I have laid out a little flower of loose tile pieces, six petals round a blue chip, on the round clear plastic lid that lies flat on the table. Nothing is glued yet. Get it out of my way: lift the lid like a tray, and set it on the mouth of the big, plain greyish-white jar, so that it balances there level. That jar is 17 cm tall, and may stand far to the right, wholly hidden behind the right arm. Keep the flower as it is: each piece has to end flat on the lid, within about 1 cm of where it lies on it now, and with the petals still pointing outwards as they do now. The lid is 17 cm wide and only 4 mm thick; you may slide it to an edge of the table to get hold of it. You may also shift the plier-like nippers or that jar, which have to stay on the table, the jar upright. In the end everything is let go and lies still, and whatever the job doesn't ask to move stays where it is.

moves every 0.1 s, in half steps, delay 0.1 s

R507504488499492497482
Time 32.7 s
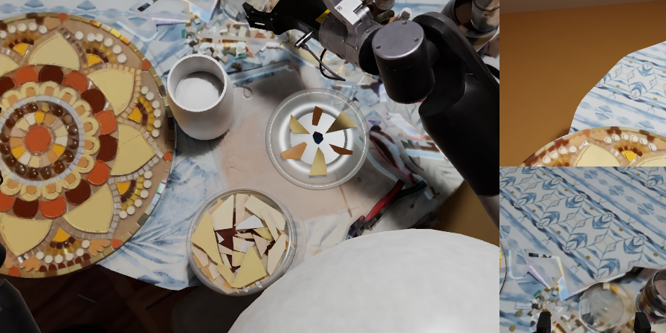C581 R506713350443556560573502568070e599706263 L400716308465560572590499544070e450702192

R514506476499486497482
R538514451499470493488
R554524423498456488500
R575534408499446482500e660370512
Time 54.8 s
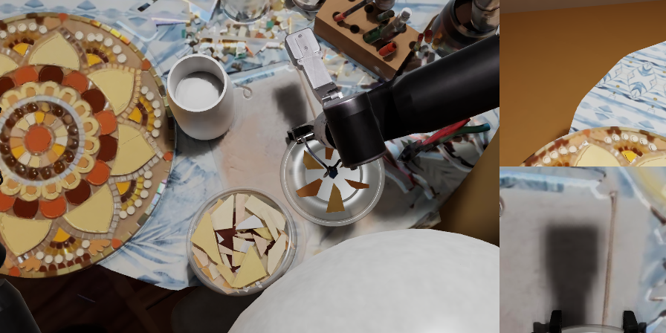C581 R526758312490596525593500538052e601660317 L400716308465560572590499544070e450702192

R503502493
R503502493
R503502493
R504502491
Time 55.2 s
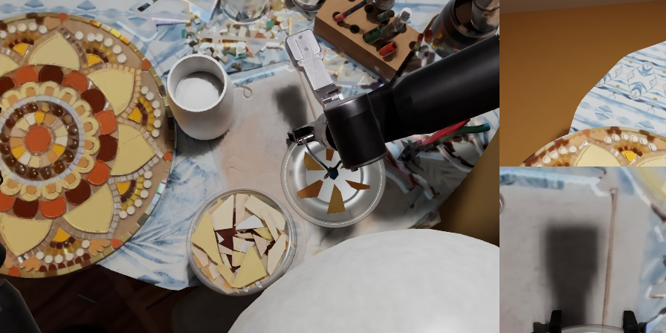C581 R527758311490596525593500538052e601660317 L400716308465560572590499544070e450702192

R504502491
R504502491
R505502493e496490505
R505502493e496490505
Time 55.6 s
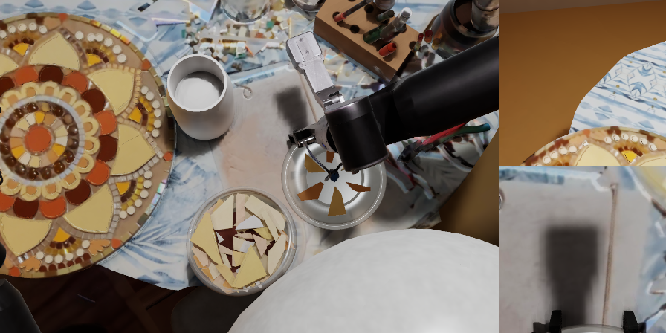C581 R527758311490596525593500538052e601660317 L400716308465560572590499544070e450702192

R503502493
R504502491
R504502491
R504502491
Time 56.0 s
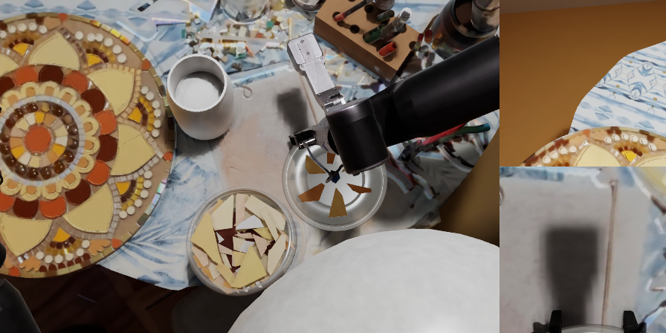C581 R527758310490596525593500538052e601659318 L400716308465560572590499544070e450702192

R503502493
R504502491
R504502491
R504502491e496492505
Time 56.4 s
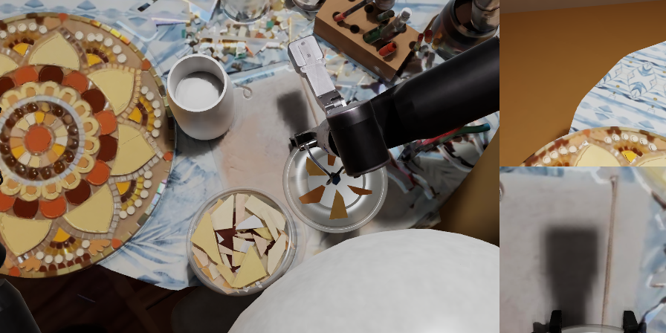C581 R527758309490596525593500538052e601659318 L400716308465560572590499544070e450702192

R503502493e493490506
R503502493
R504502491
R504502491
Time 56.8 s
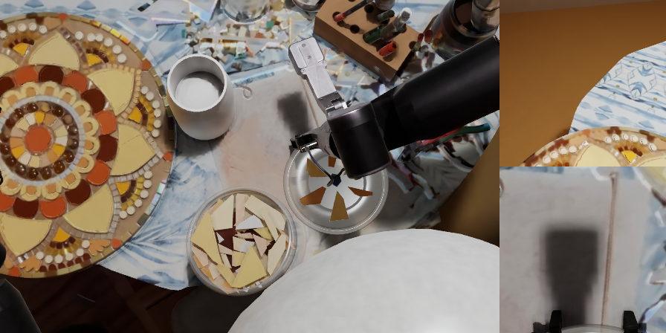C581 R528758309490596525593499538052e600658318 L400716308465560572590499544070e450702192

R504502491
R504502491
R504502491
R504502491
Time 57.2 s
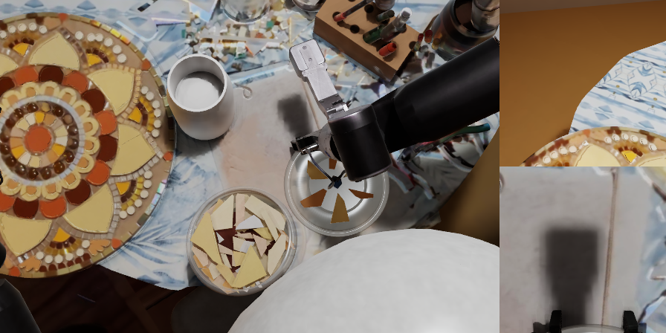C581 R528758308490596525593500538052e600658318 L400716308465560572590499544070e450702192

R503502493
R503502493
R504502491e494492504
R504502491e493490506
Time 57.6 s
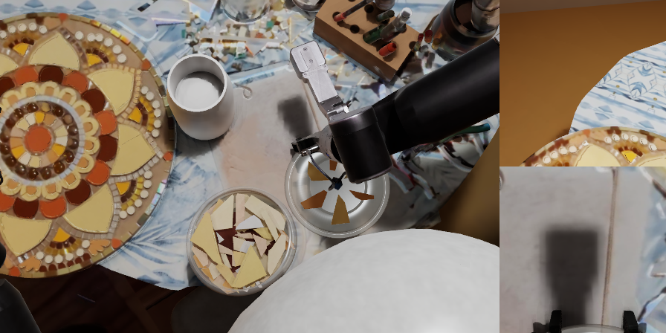C581 R528758307490596525593500538052e600658318 L400716308465560572590499544070e450702192

R504502491
R504502491
R504502491
R504502491
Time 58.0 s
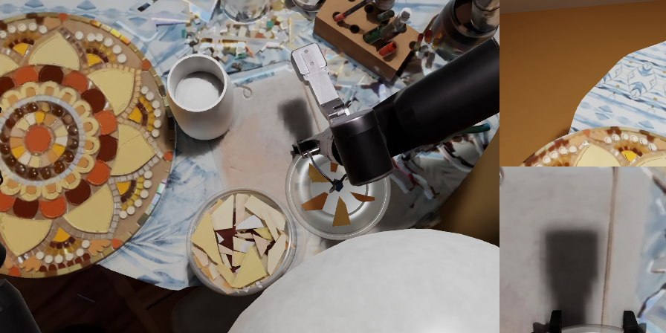C581 R528758306490596525593500538052e599657319 L400716308465560572590499544070e450702192

R504502491
R504502491
R504502491
R504502491
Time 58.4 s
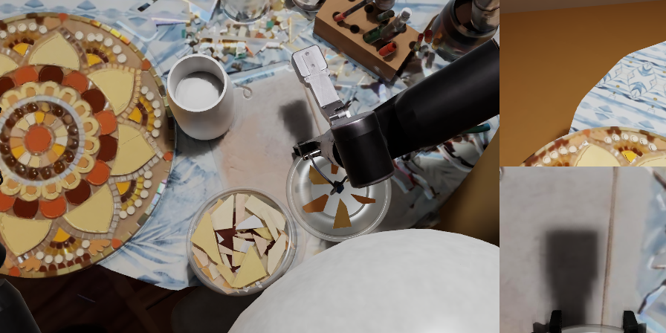C581 R529758306490596525593500538052e599657319 L400716308465560572590499544070e450702192

R504502491
R504502491e493492506
R504502491e491490505
R504502491
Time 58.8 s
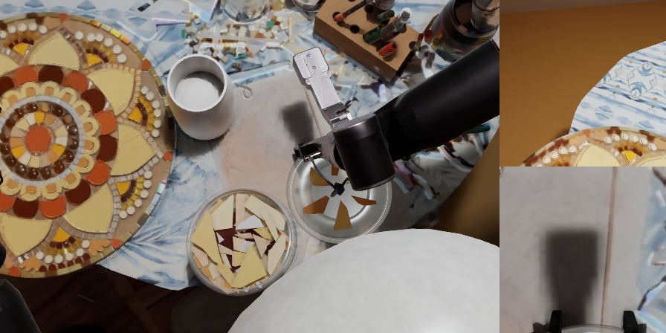C581 R529758305490596525593500537052e598656319 L400716308465560572590499544070e450702192

R504502491
R504502491
R504502491
R504502491
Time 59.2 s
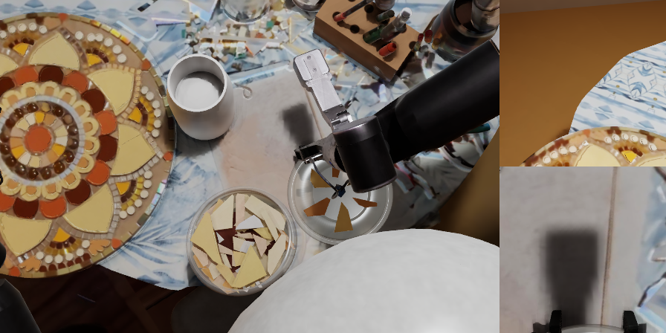C581 R529758304490596525593500538052e598656320 L400716308465560572590499544070e450702192

R504502491
R503502493
R502502494
R502502494
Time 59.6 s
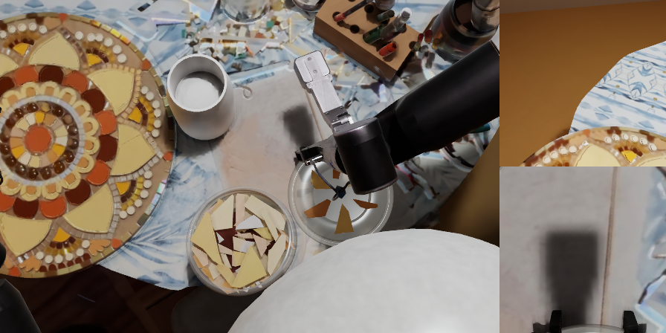C581 R530758303490596525593500538052e598656320 L400716308465560572590499544070e450702192

R502502494
R502502494
R502502496
R502502496
R502502496
R502502494
R503502493
R501502492
R503502493
R504502491
R504502491
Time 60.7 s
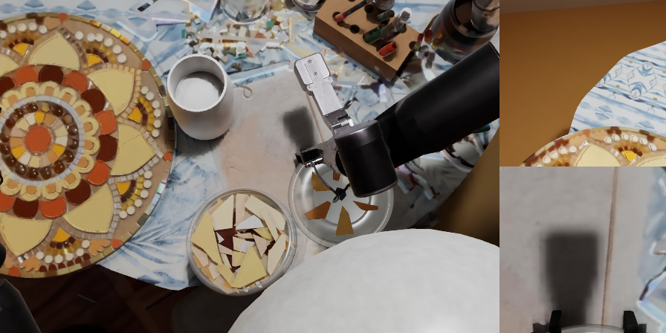C581 R530758303490596525593500538052e597656320 L400716308465560572590499544070e450702192

R503502493
R503502493
R503502493e491492505
R503502493e491490505
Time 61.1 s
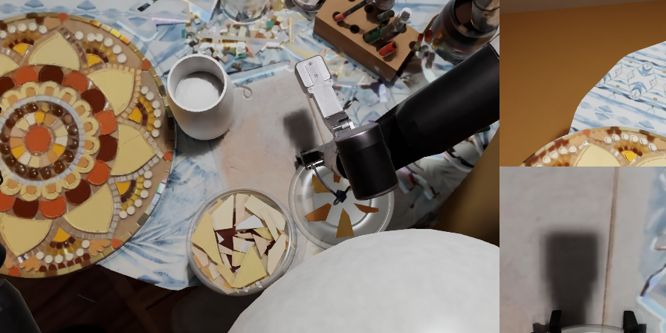C581 R530758302490596525593500538052e597656320 L400716308465560572590499544070e450702192

R504502491
R504502491
R504502491
R503502493
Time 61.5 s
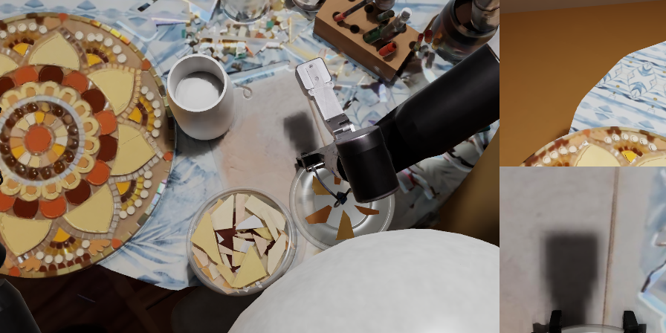C581 R530758301490596525593500538052e596656320 L400716308465560572590499544070e450702192

R503502493
R504502491
R504502491
R503502493e491492505
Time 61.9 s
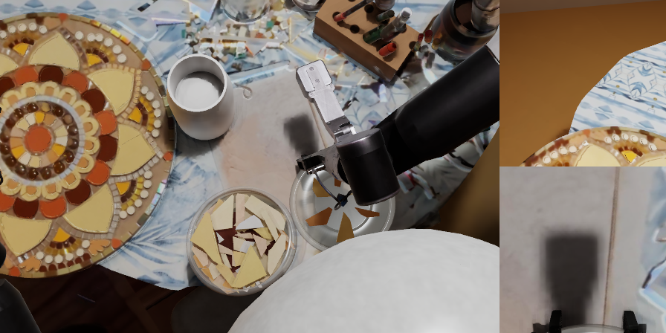C581 R530758300490596525593500538052e596656320 L400716308465560572590499544070e450702192

R503502493e491490505
R504502491
R504502491
R504502491
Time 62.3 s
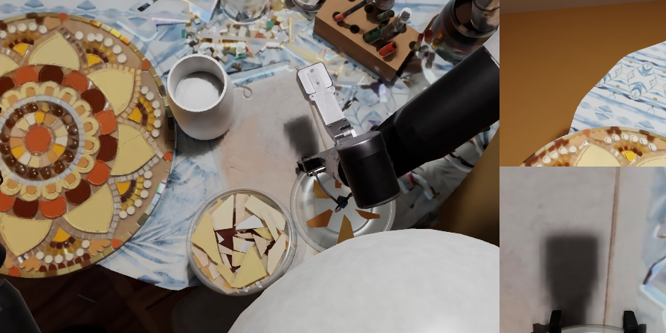C581 R530758299490596525593500538052e594655321 L400716308465560572590499544070e450702192

R503502493
R503502493
R504502491
R504502491
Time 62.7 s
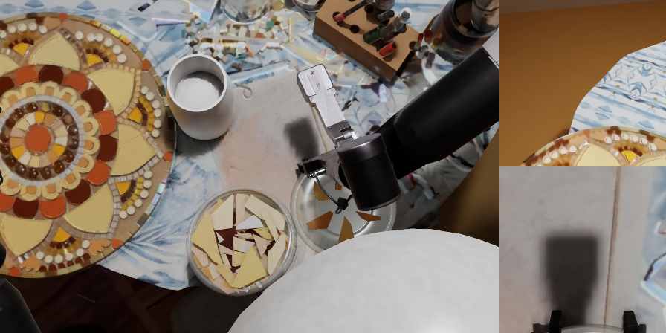C581 R530758298490596525593500538052e594655321 L400716308465560572590499544070e450702192

R503502493
R505502493e494492504
R506502492e492492503
R504502491
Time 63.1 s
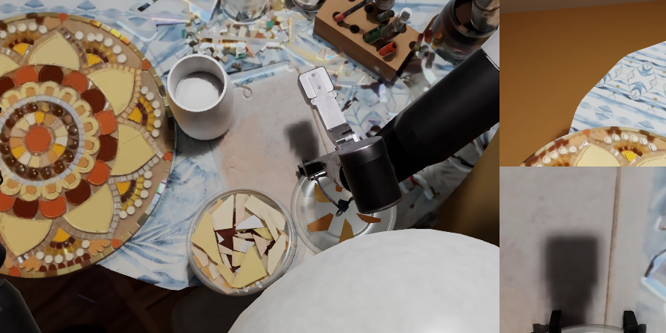C581 R531758298490596525593500538052e593655321 L400716308465560572590499544070e450702192

R503502493
R504502491
R504502491
R504502491
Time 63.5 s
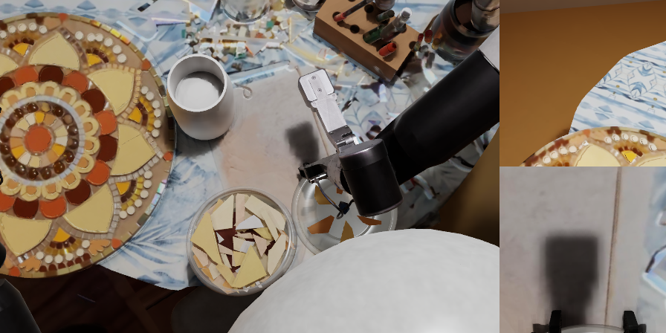C581 R531758297490596525593500538052e592655322 L400716308465560572590499544070e450702192

R503502493
R503502493
R506502492
R506502492
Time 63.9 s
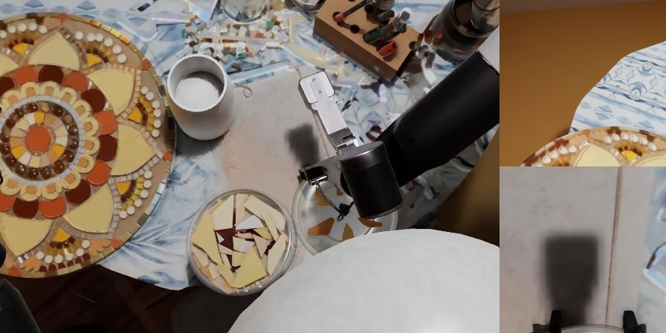C581 R531758296490596525593500538052e592655322 L400716308465560572590499544070e450702192

R503502493
R503502493
R504502491
R504502491
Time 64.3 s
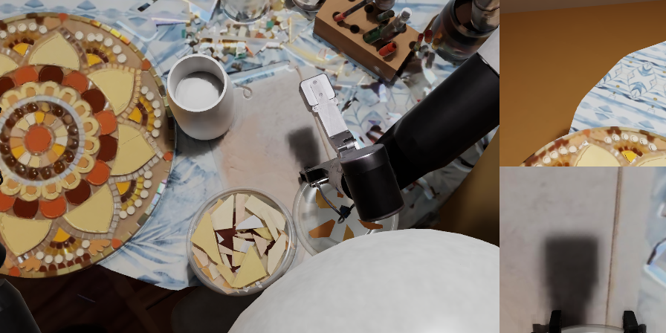C581 R531758295490596525593500538052e592655322 L400716308465560572590499544070e450702192

R503502493
R505502493
R506502492
R504502491
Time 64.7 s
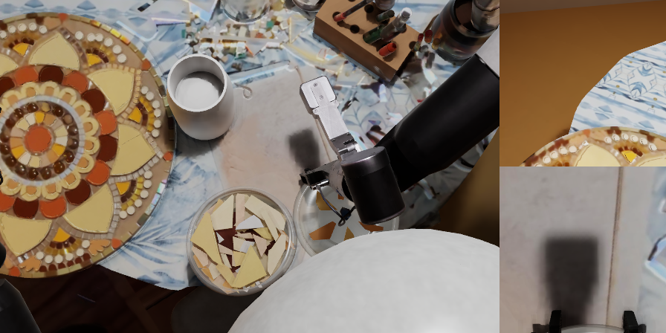C581 R531758294490596525593500538052e592656321 L400716308465560572590499544070e450702192

R503502493
R503502493
R504502491
R504502491
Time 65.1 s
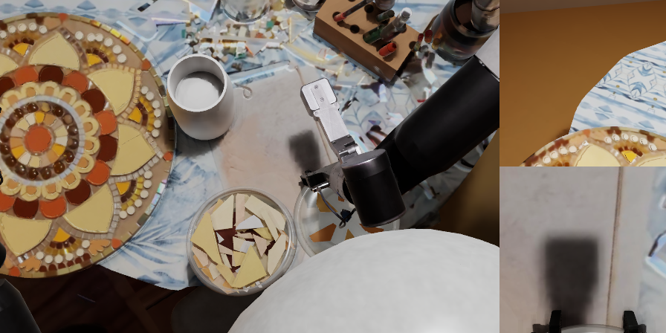C581 R532758293490596525593500538052e591656321 L400716308465560572590499544070e450702192

R503502493
R505502493
R506502492
R504502491
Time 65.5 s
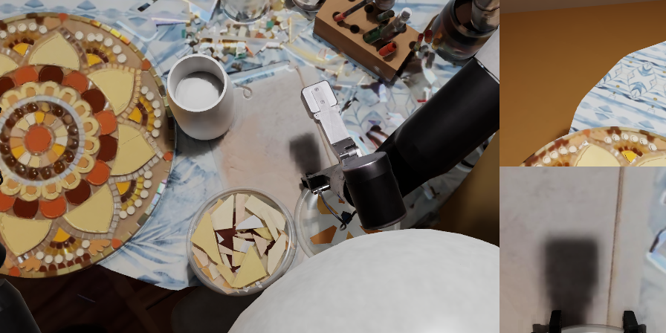C581 R532758293490596525593500538052e591656321 L400716308465560572590499544069e450702192

R503502493
R503502493
R504502491
R504502491
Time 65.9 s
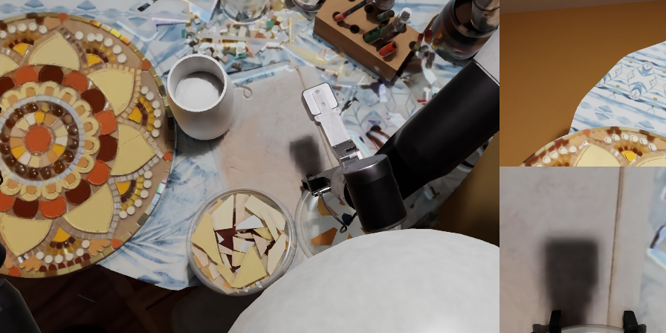C581 R532758292490596525593500538052e591657321 L400716308465560572590499544069e450702192

R504502491
R505502493
R505502493
R505502493e492494503
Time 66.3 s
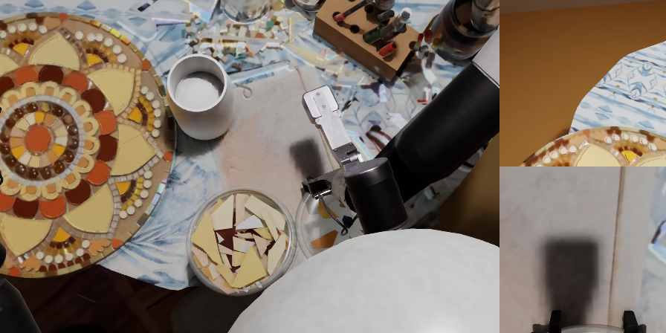C581 R532758291490596525593500538052e590657321 L400716308465560572590499544069e450702192

R504502491e492496503
R504502491
R503502493
R505502493
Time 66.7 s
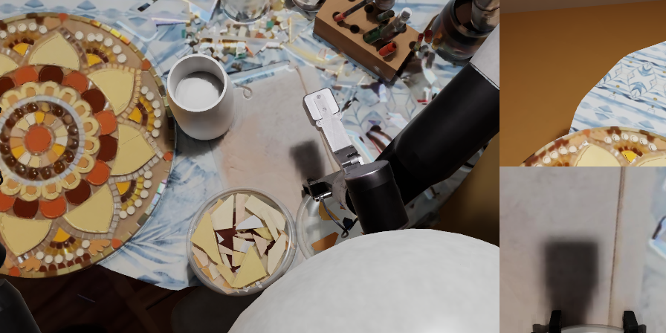C581 R532758290490596525593500538052e589657322 L400716308465560572590499544069e450702192

R506502492
R504502491
R503502493
R503502493
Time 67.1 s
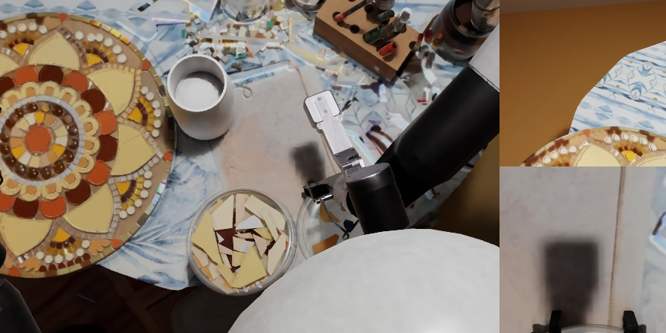C581 R533758289490596525593500538052e589657322 L400716308465560572590499544069e450702192

R504502491
R504502491
R505502493
R504502495
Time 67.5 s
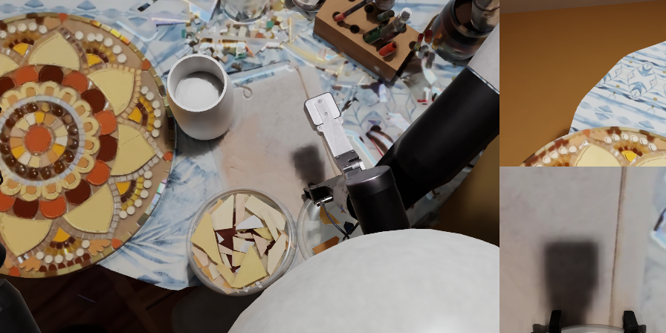C581 R533758288490596525593500538052e589657322 L400716308465560572590499544069e450702192

R503502497
R503502497
R503502497
R503502497
R503502497
R503502497
R499498502
R498494506
R495488507
R492484508
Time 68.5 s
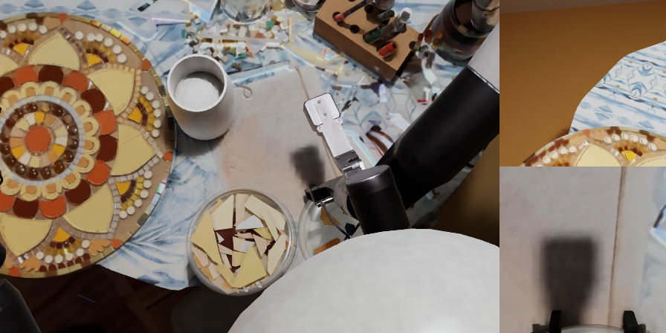C581 R533758288491597524592499538052e589657322 L400716308465560572590499544069e450702192

R493488501
R493494495
R494498489501500503482
R495500485499500502482
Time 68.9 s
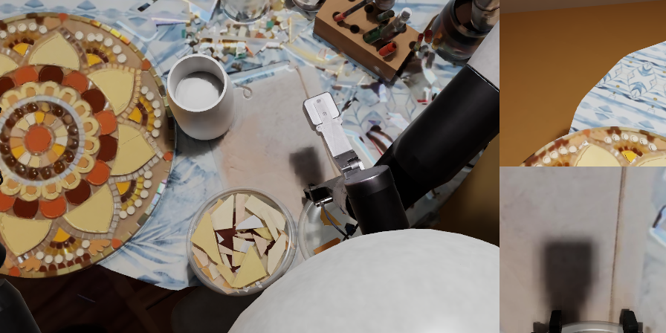C581 R532756288491596525593499538049e588657322 L400716308465560572590499544069e450702192

R501504487500500500488
R501504492e483498504
R500502496e488494504
R495498502
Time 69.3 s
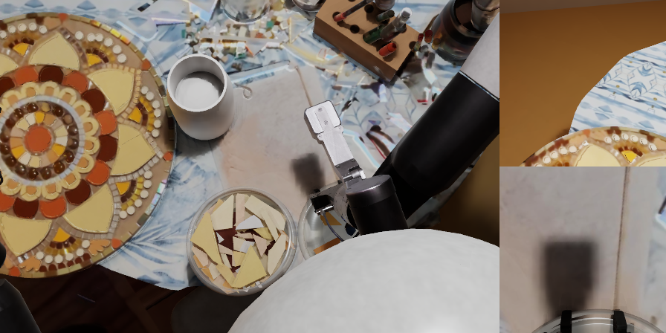C581 R533757285491597524593499538035e586658322 L400716308465560572590499544069e450702192

R496498505
R496500505
R496500505
R497498503
R497498503
R497498503
R497498503
R497498503
R497498503
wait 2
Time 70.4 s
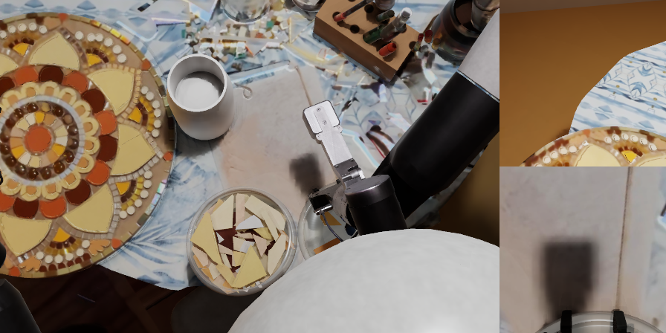C581 R533757285490596525593499538035e585657322 L400716308465560572590499544069e450702192

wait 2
R503500497
R505500493
R507500488
R508502486
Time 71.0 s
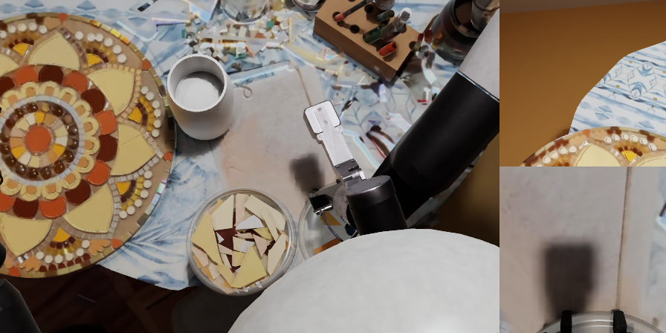C581 R533756285490596525593500537035e585658322 L400716308465560572590499544069e450702192

R507502488
R506502490
R504502491
R504502491
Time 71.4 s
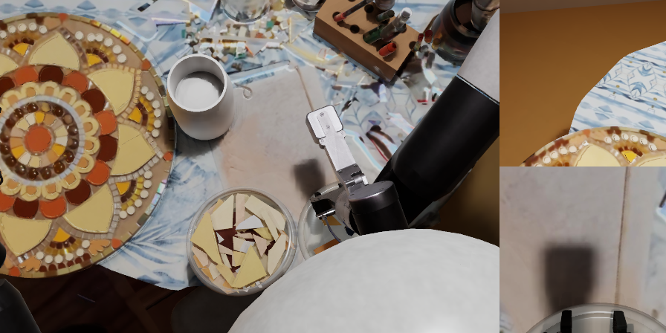C581 R533757283490596525593500538035e584658322 L400716308465560572590499544069e450702192

R504502491
R506502490
R506502490
R505502489e488496502
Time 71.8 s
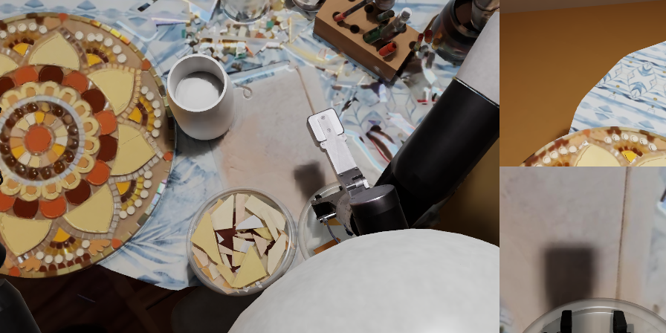C581 R534757282490596525593500538035e584659322 L400716308465560572590499544069e450702192

R503500493e490494502
hold
R498498504
R499496508
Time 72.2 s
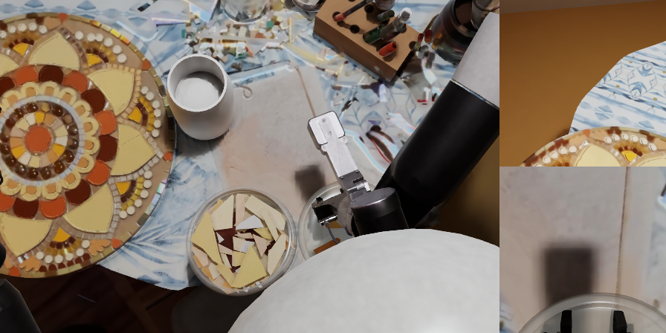C581 R534757281490596525593500538035e583658322 L400716308465560572590499544069e450702192

R496488520503496503500
R495482528508492506500
R499484534513488505500
R501488535513486505500
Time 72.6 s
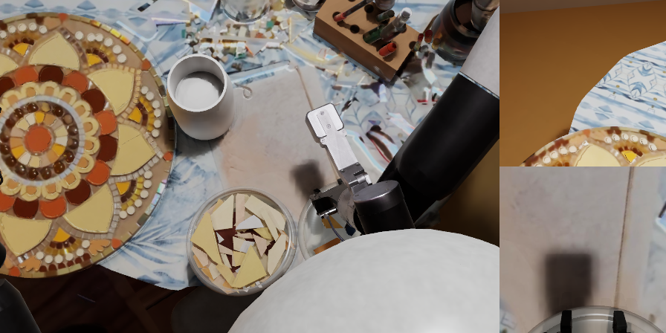C581 R533754286486595528591501542035e584656323 L400716308465560572590499544069e450702192

R505496519507494503500
R506500507e517502496
Re512504496
R503502497
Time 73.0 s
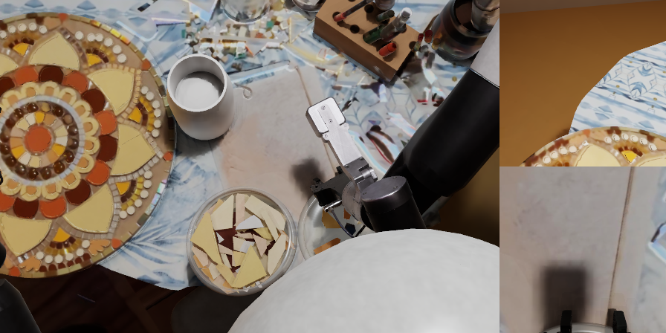C581 R533753289483593532589500546035e586654323 L400716308465560572590499544069e450702192

hold
hold
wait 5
R503498508503492503489
R507496516508484506489
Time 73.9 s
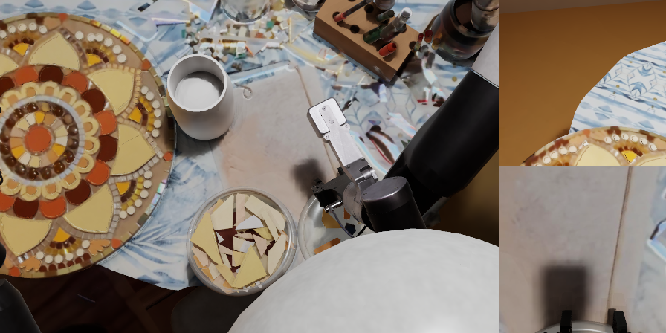C581 R533753289483593532589500546035e587654323 L400716308465560572590499544069e450702192

R515496528516478509493
R517494533519470512500e598500471
R526494526519470512500e622500457
R537496520518476514500
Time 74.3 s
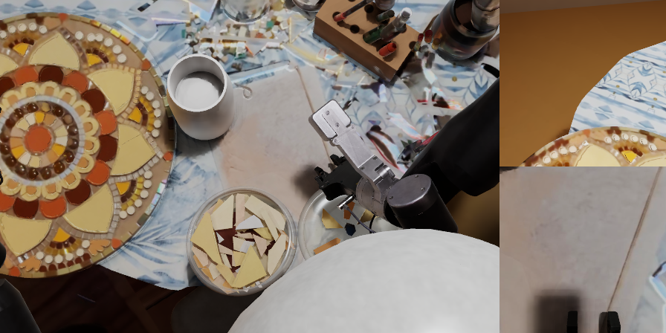C581 R532751295465586538576502565025e599652320 L400716308465560572590499544069e450702192

R533494503517476516500
R534494497518476518500
R535496484518476520500e583490441
R541496478516480519500
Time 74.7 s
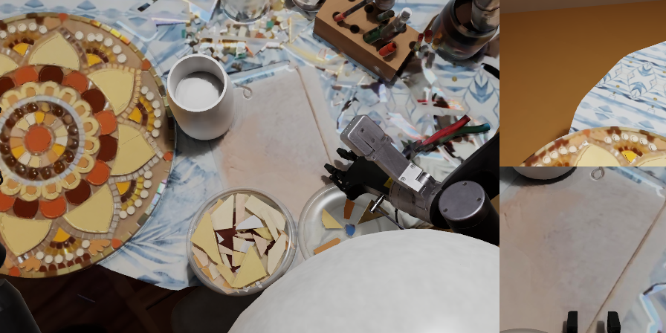C581 R535748295443572541560502580025e616650311 L400716308465560572590499544069e450702192

R544496457506486526500
R544496440498488532500
R550502417480502533500
R551506402464514535500
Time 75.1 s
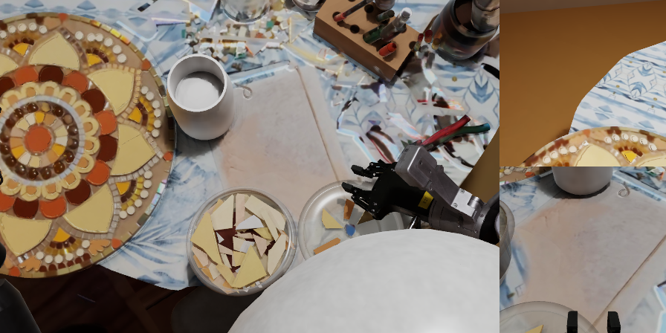C581 R541744286424554537551513585025e624652304 L400716308465560572590499544069e450702192

R543506386457516536500e497576477
R541506385457516536500e508580456
R548508399457518532500
R529512436472510516500
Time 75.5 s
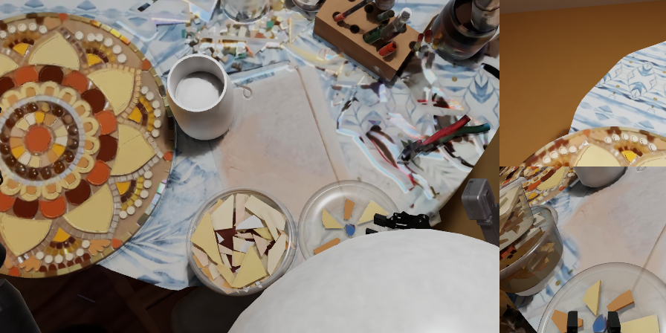C581 R547743267415540533551550571025e624664299 L400716308465560572590499544069e450702192

R543506442467518523500e602474347
R558512439457522532500e584484344
R564512435446528541500e562500350
R568514450441536549500e547508350
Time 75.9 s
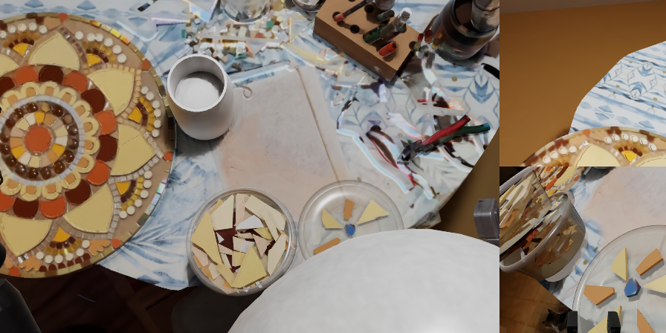C581 R548745257411535530546568558025e634666282 L400716308465560572590499544069e450702192

R569514464435542558500e536514346
R571512480430550564500e526520342
R575508496426558569500e514526341
R573516513431560569500e497538345
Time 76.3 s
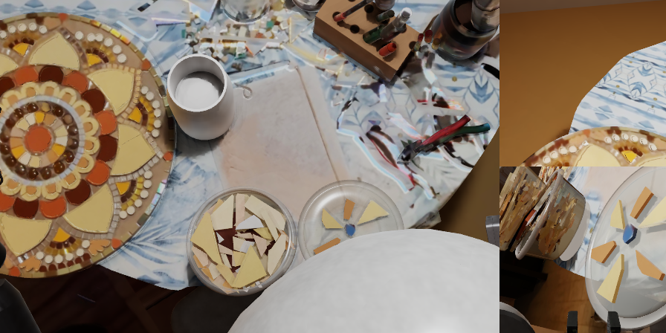C581 R552750247408527527536588532025e638670266 L400716308465560572590499544069e450702192

R566528523439558564500e480540323
R548536526465542544500e471534345
R530542517489524517500e465526380
R510526506499508502500
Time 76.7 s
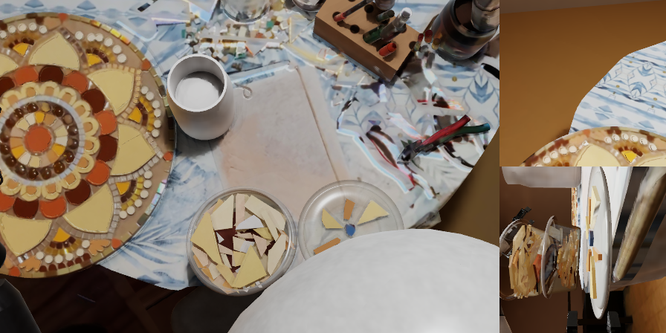C581 R559756249411508544508600497025e635676242 L400716308465560572590499544069e450702192

R504508506
hold
hold
hold
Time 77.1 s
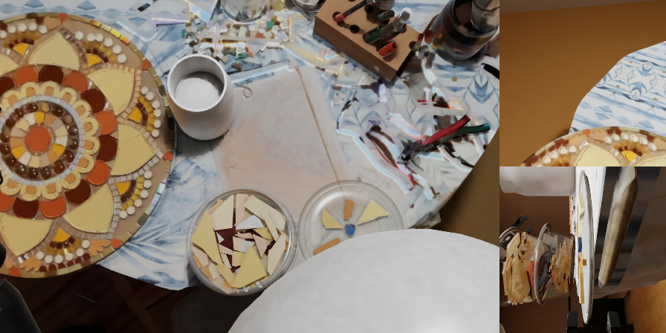C581 R560758250412508546507600496025e633677236 L400716308465560572590499544069e450702192

R492498499501500503495
R483498499502500505495
R469498507503502508494
R461500516505502509500
R465500518505502509500
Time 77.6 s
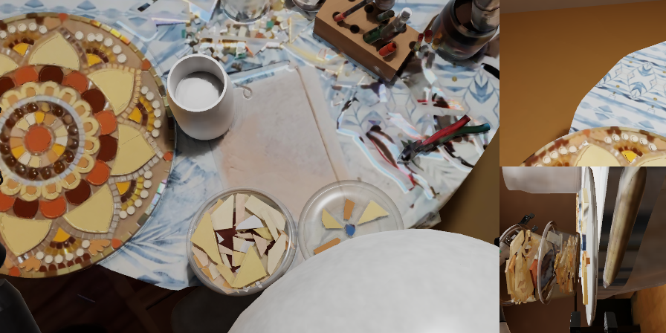C581 R556758250411504546503600498019e631679232 L400716308465560572590499544069e450702192

R474500515504502506500e482514482
R490500509501502503495
R496500505502500501495
R499500502500500500492
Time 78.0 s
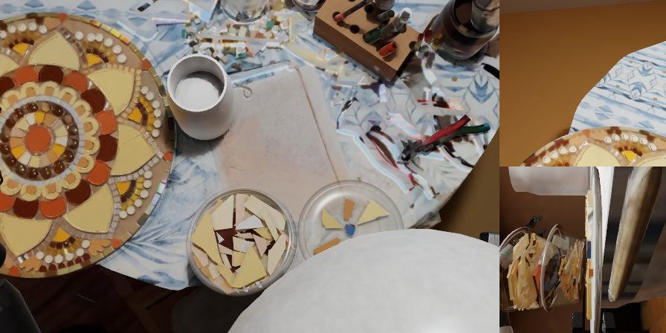C581 R551757252412500547500600500016e628681230 L400716308465560572590499544069e450702192

R499500502500500500493
R499500502500500500494
R499500502500500500495
R499500502500500500495
